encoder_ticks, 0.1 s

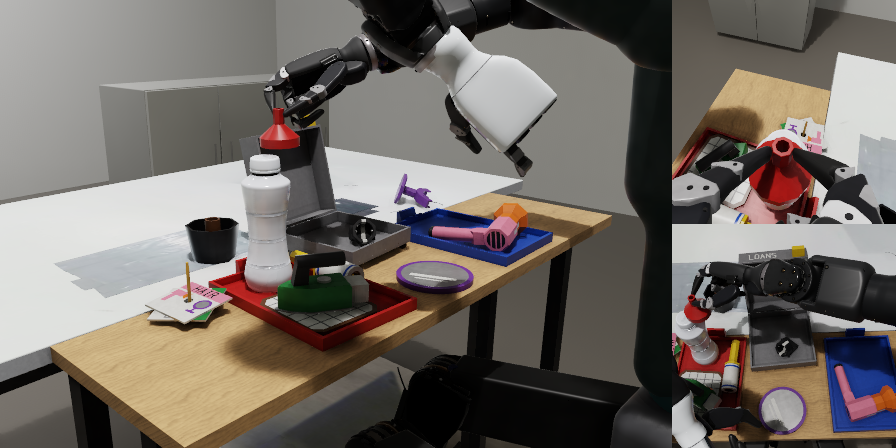R joints -98 -16 94 25 70 8 1, 487 190 243, -22 81 -54, 95 29 5, 13, tips 20 75 203, 16 111 201, 3 69 135, -20 76 137, -43 84 138. L joints -115 49 -123 -34 112 5 45, 229 60 198, 24 -63 -74, -95 1 -32, 59, tips 5 75 186, 9 154 181, 20 97 133, 42 104 129, 65 111 125. Camera -164 746 349, 67 -68 -29, -72 -70 0
935,1862,3122,2335,2839,2138,2061,13,20,75,203,16,111,201,3,69,135,-20,76,137,-43,84,138,735,2610,647,1658,3318,2101,2561,59,5,75,186,9,154,181,20,97,133,42,104,129,65,111,125

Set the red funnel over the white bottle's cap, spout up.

923,1880,3134,2351,2853,2117,2062,0,20,75,203,16,111,201,3,69,135,-20,76,137,-43,84,138,735,2610,647,1658,3318,2101,2561,62,5,76,186,9,154,181,20,97,133,42,104,129,65,111,125
